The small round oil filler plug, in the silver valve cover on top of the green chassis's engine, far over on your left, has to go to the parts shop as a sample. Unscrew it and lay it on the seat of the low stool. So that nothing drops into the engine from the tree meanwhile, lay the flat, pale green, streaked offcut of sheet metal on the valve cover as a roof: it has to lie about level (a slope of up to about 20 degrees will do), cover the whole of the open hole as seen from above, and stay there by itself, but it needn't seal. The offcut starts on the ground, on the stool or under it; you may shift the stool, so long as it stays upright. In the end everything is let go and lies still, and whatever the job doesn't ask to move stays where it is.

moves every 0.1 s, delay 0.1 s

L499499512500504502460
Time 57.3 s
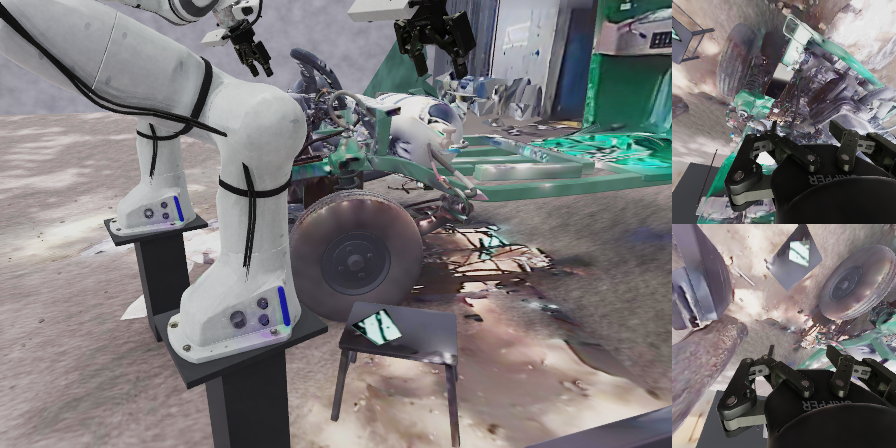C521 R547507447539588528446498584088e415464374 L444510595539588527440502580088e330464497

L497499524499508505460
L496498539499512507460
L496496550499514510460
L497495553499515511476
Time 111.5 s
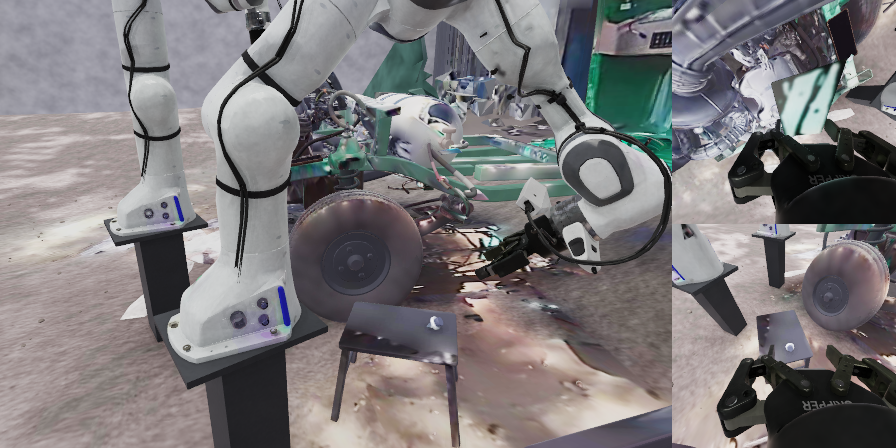C521 R571598444431563536547501588088e530473429 L434513663509600498459501409077e387440551

L506503525
L502505519
L500506514
L500506513
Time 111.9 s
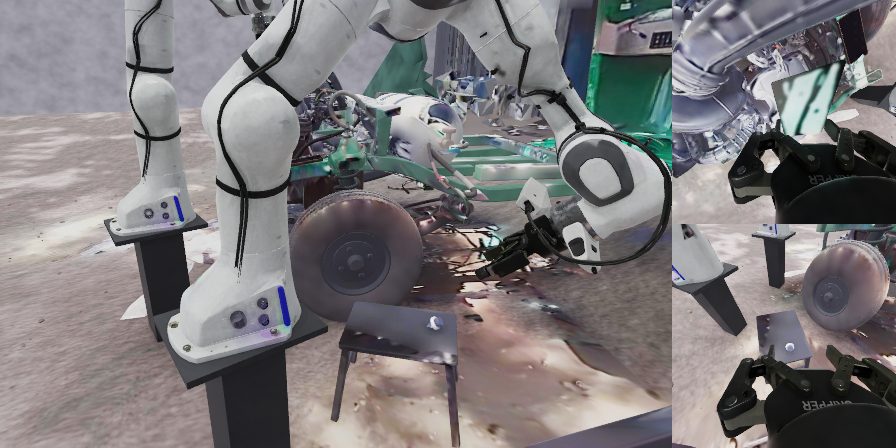C521 R571598444431563536547501588088e530473429 L437516668508600498459501409077e395442556

L500505512
L500505512
L500506512
L500507512502499499490
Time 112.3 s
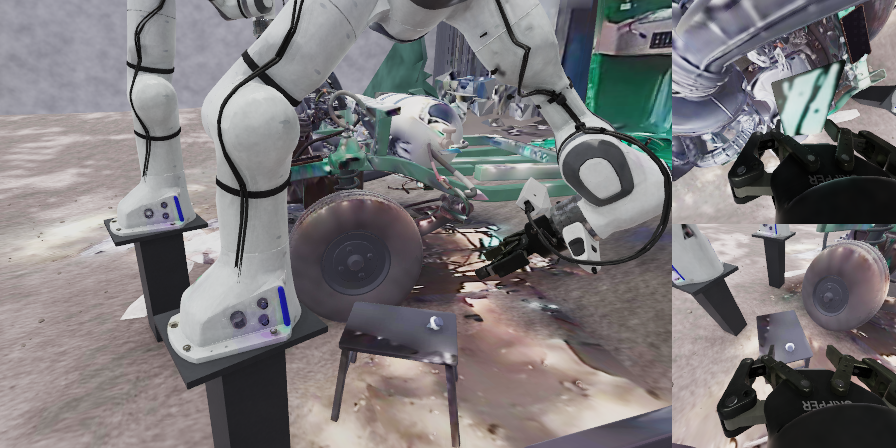C521 R571598444431563536547501588088e530473429 L438519669508600498459501409077e397443557

L499505511
L498502509
L497500508
L498498507
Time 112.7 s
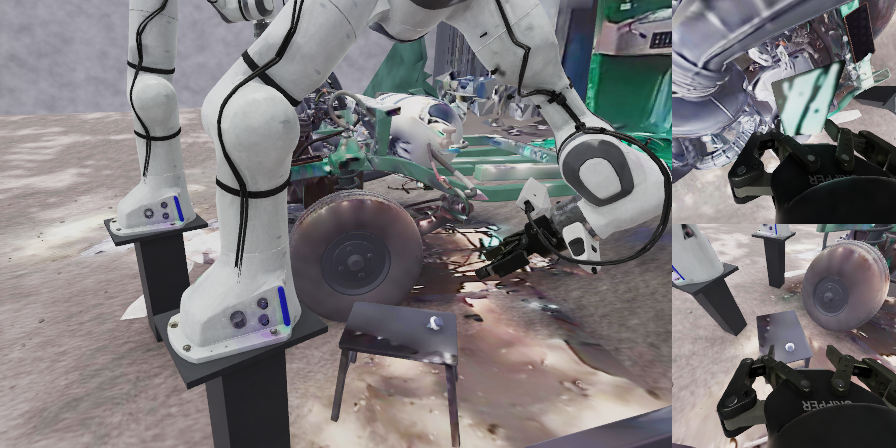C521 R571598444431563536547501588088e530473429 L439520670508600498459502409077e398443558

L498498507
L498498507
L498498506
L498499504
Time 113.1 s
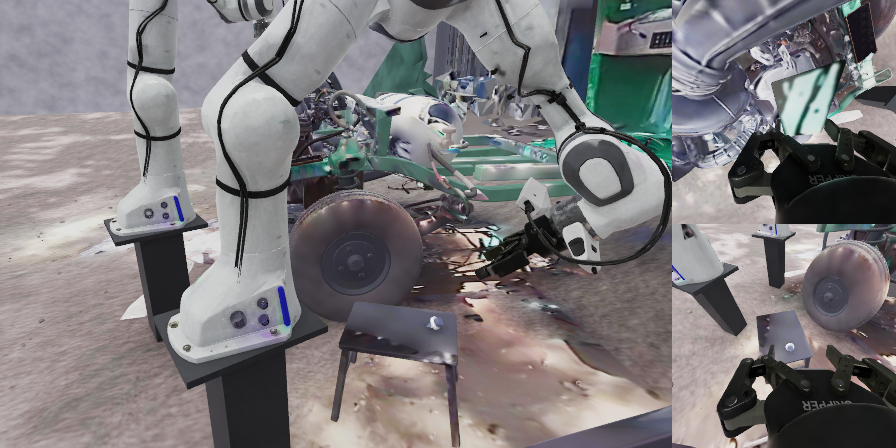C521 R571598444431563536547501588088e530473429 L438520671509600499460503409077e398443558

L499500503
hold
hold
hold
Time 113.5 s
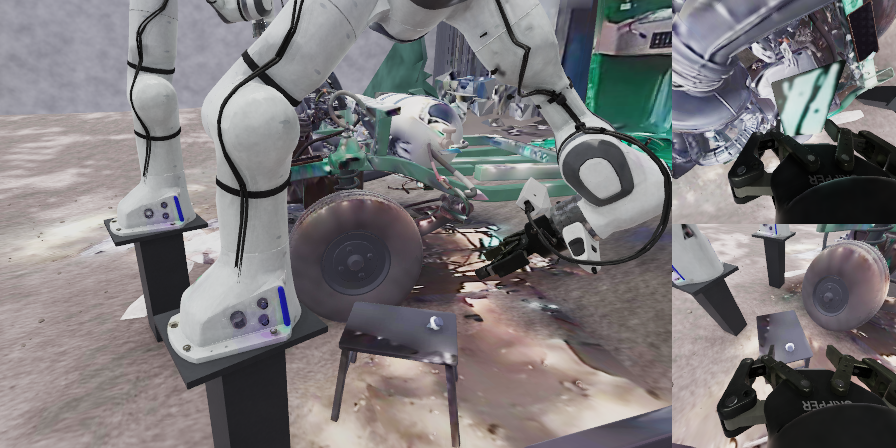C521 R571598444431563536547501588088e530473429 L438520672509600499460503408077e397443558

hold
hold
hold
hold
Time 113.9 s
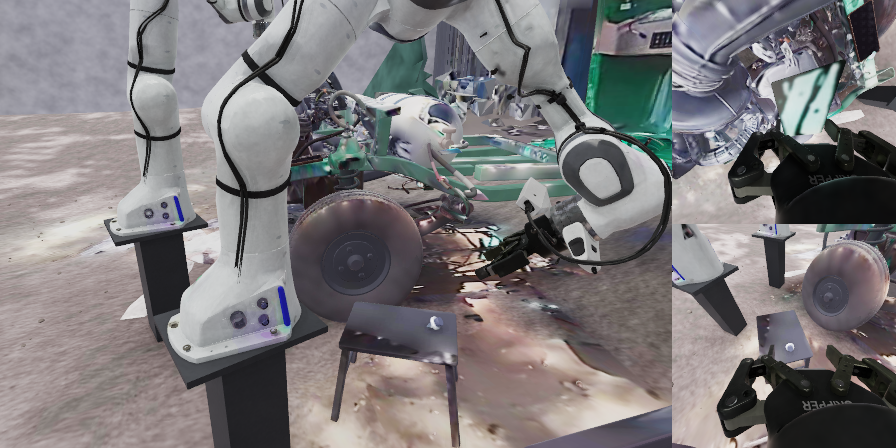C521 R571598444431563536547501588088e530473429 L438520672509600500460503408077e398444558

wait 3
L501505498
L501508498501501499490
L502511498
L501513498
L501514497
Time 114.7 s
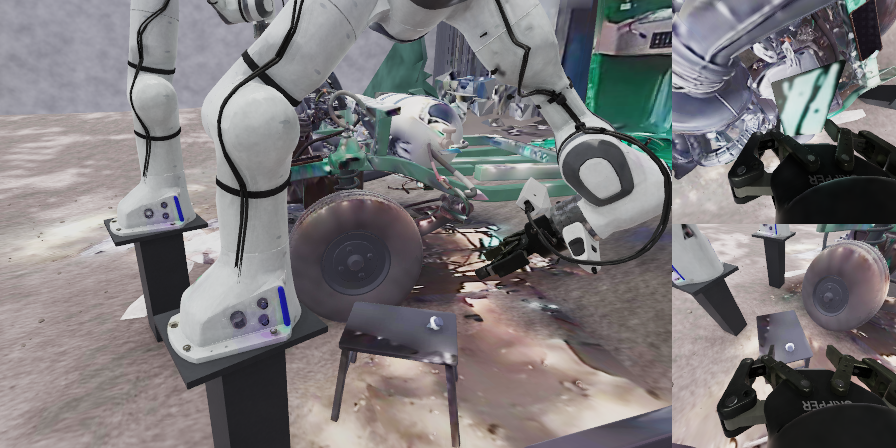C521 R571598444431563536547501588088e530473429 L438521673509600500459504409077e398444558

L500512496
L500512496
L500512496
L500510496
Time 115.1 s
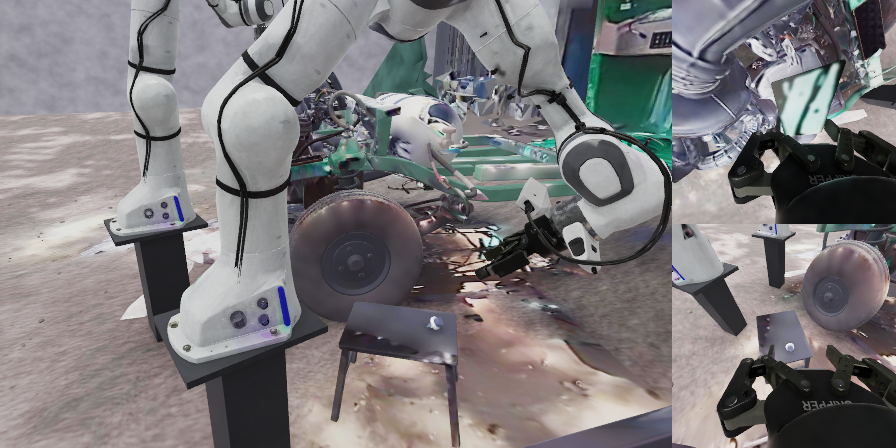C521 R571598444431563536547501588088e530473429 L438524673509600500459504409077e399444558

L500508496
L500506496
L501505496500500499514
L501503496500500499512
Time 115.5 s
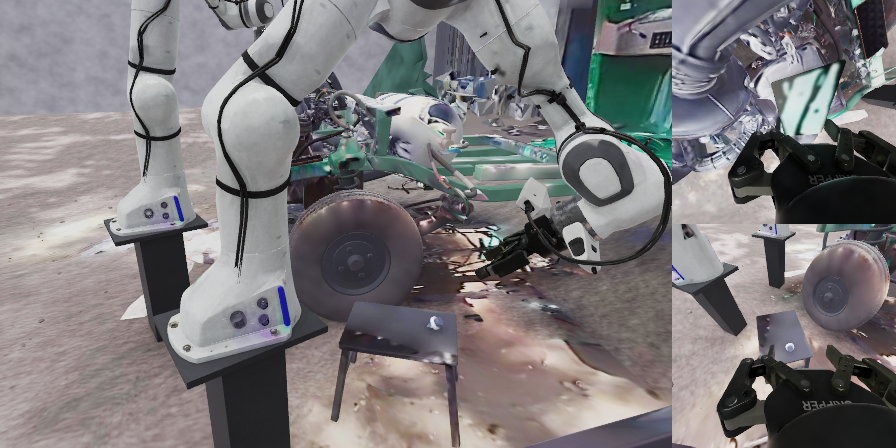C521 R571598444431563536547501588088e530473429 L438526673509600501459504409077e399444558

L501501496500500499512
L500500496500500499507
L499500496
L499500496
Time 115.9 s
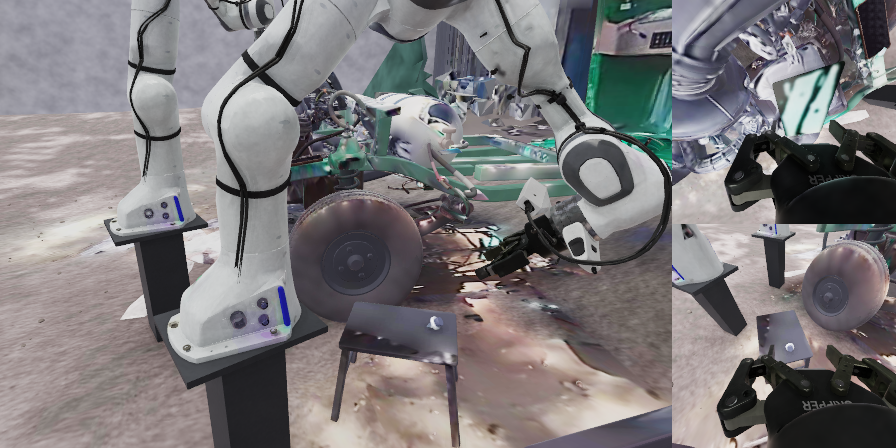C521 R571598444431563536547501588088e530473429 L439526673509600501459505409088e399444558

L499499496
L500499497
hold
hold
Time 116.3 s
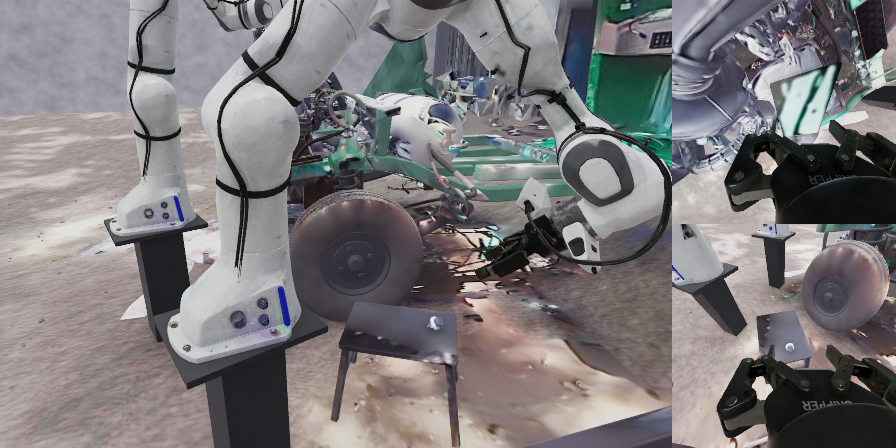C521 R571598444431563536547501588088e530473429 L438526672511599500459505409088e398443558

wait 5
L499493501
L499485501
L497476501
L495468500
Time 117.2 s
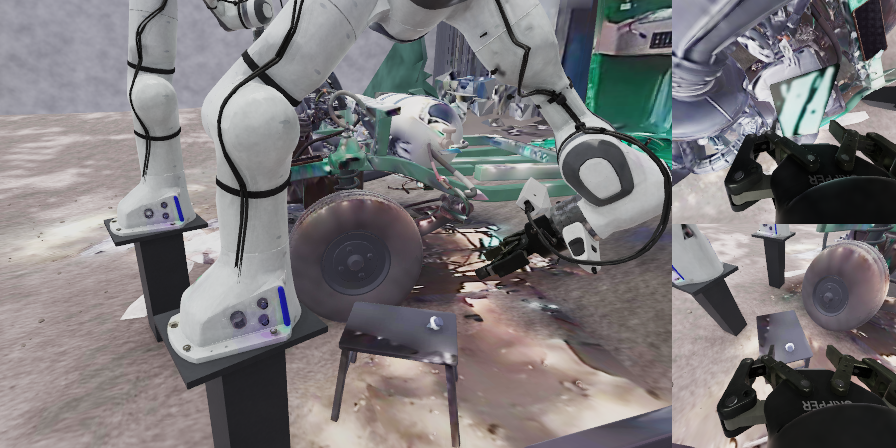C521 R571598444431563536547501588088e530473429 L439525672511599501459505409088e397443557

L486460497
L477454496
L469452496499499503500
L465453496499499503500
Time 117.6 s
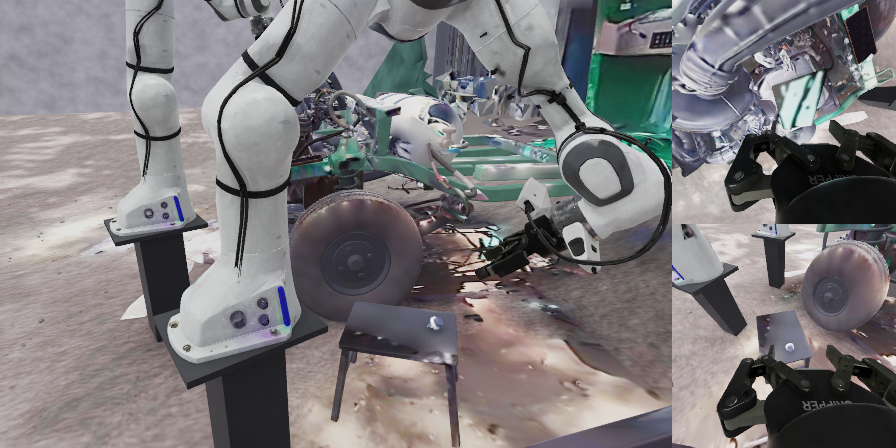C521 R571598444431563536547501588088e530473429 L437515671513599501458506409088e394442556

L472466498499499504500
L481480499500499504500
L488492501500499505500
L492498501499500505500
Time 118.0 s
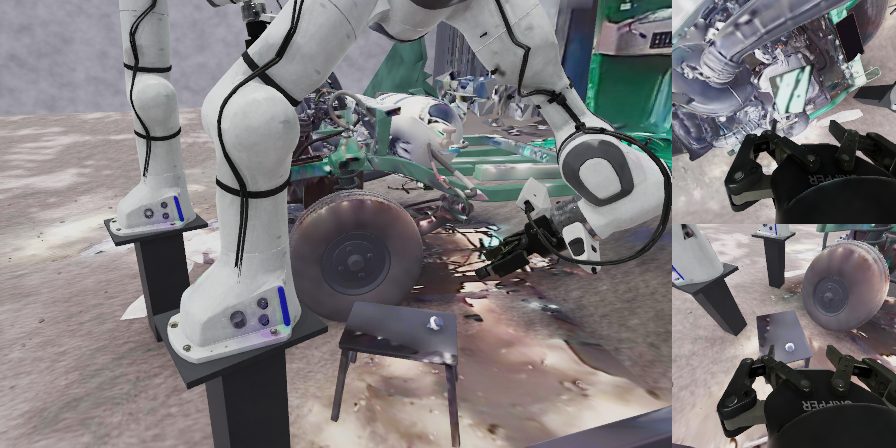C521 R571598444431563536547501588088e530473429 L431505670514599501459507409088e390441554

L493499501499499505500
L493499501499499505500
L494498502500499504500
L497498503500499503500
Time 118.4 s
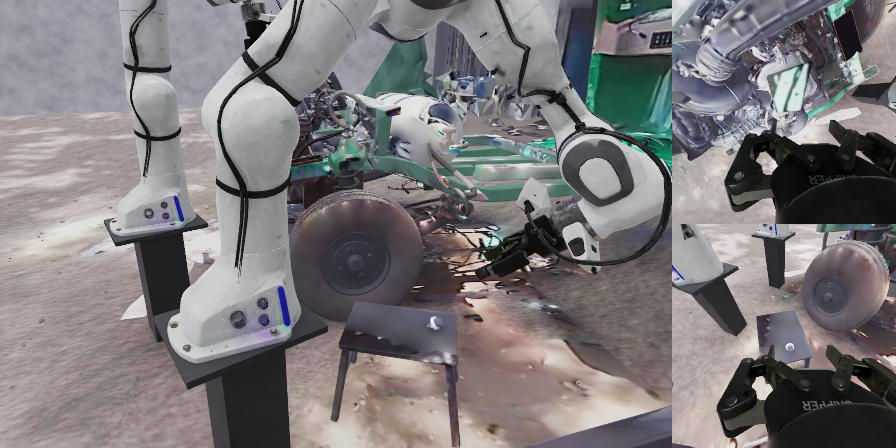C521 R571598444431563536547501588088e530473429 L430505669512599500459506409088e390441554

L499499503
L500500503
L500501503
L499501502
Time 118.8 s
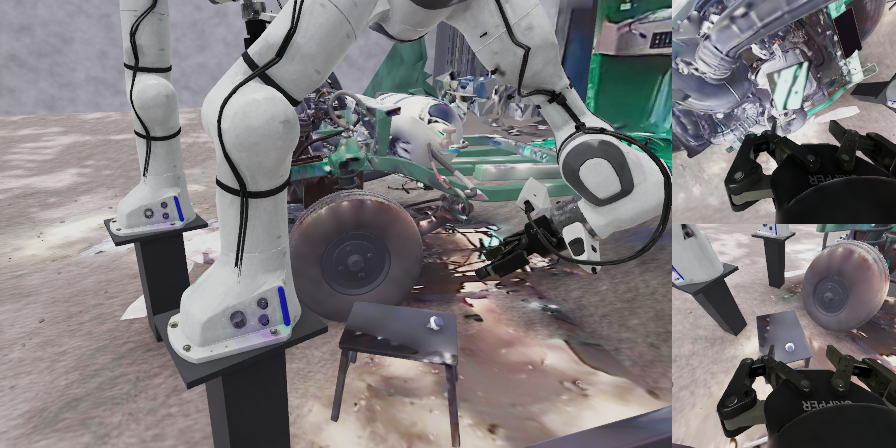C521 R571598444431563536547501588088e530473429 L430504670511599501459505409088e390441554

L499501501
hold
hold
hold
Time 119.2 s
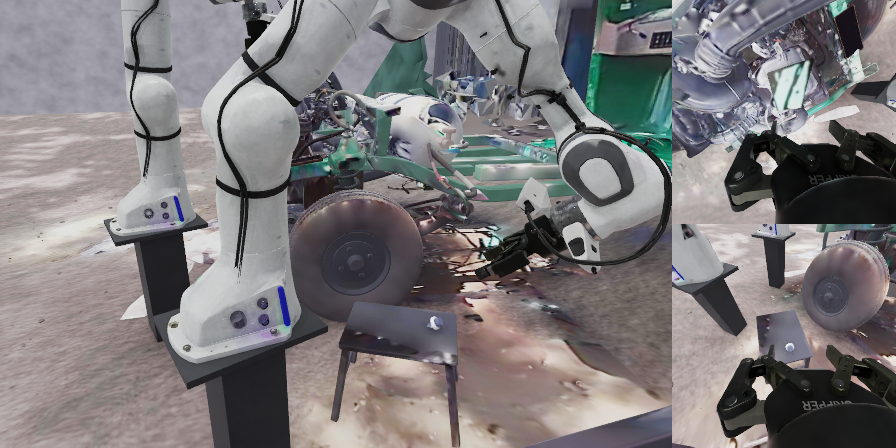C521 R571598444431563536547501588088e530473429 L430505670510600501459505409088e391441555

hold
hold
hold
hold
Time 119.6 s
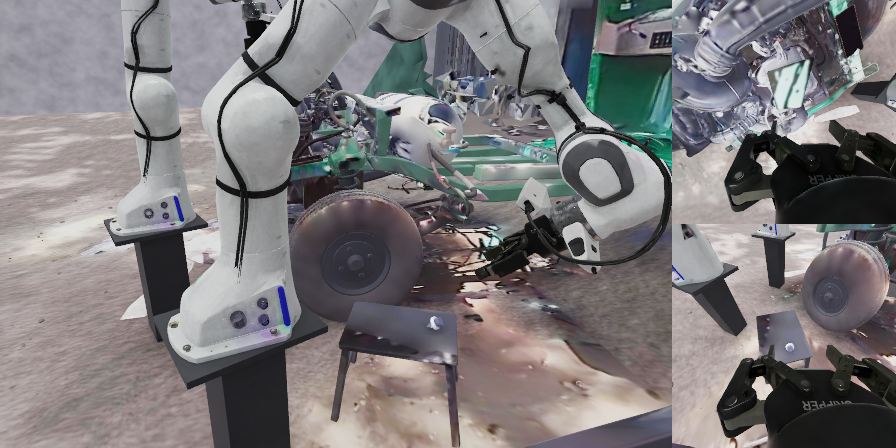C521 R571598444431563536547501588088e530473429 L429505670510600501460505409088e391441555

hold
hold
hold
hold
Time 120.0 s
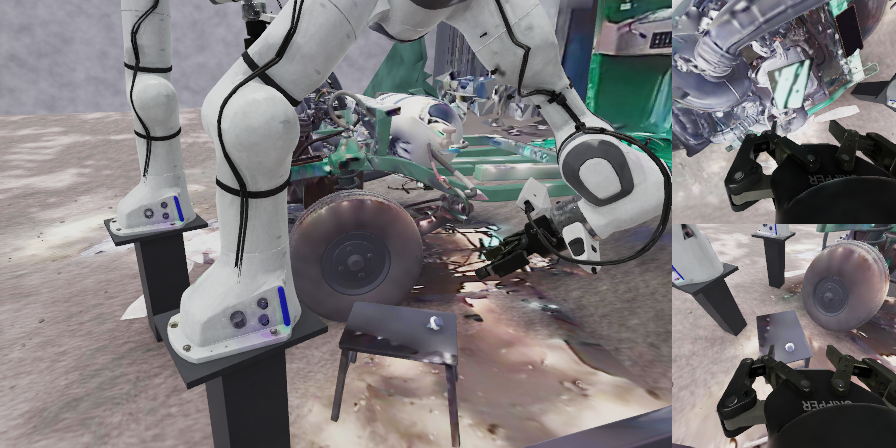C521 R571598444431563536547501588088e530473429 L429505670510600501460505409088e391441555

hold
hold
hold
hold
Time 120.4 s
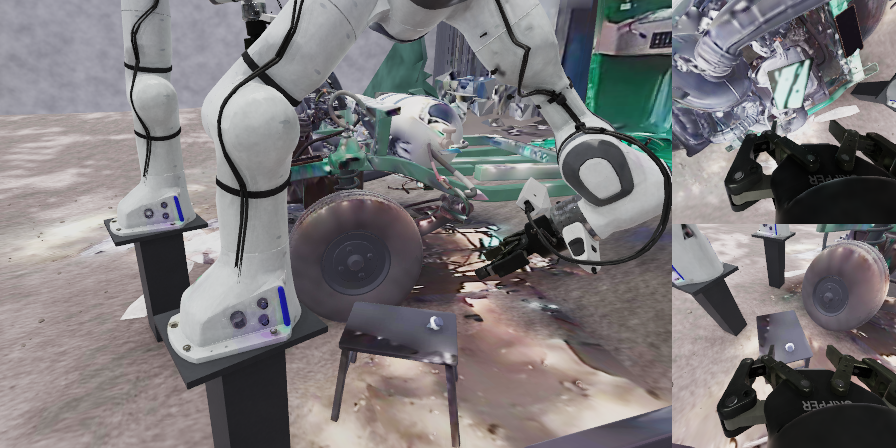C521 R571598444431563536547501588088e530473429 L429505670510600501460505409088e391441555

done
